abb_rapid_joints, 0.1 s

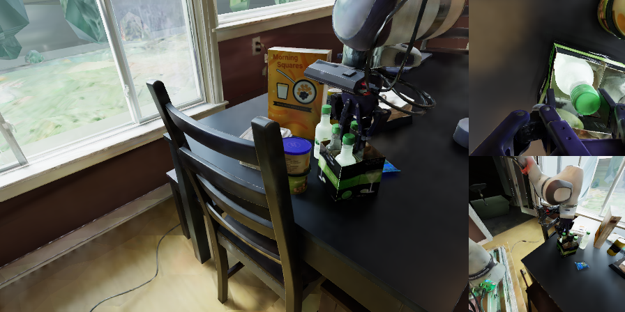R joints 13 3 -20 -138 1 140 83, 484 -56 161, 0 0 -100, 100 0 0, 45. Camera 92 401 489, 78 -33 -54, -43 -90 -8
MoveAbsJ [12.9,2.7,-20.3,-138.3,0.6,140.2,82.8], vmax, fine, tool0;
g_MoveTo 44.8;

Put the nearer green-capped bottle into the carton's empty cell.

MoveAbsJ [13.0,2.8,-20.3,-137.7,-0.1,140.0,83.5], vmax, fine, tool0;
g_MoveTo 44.2;
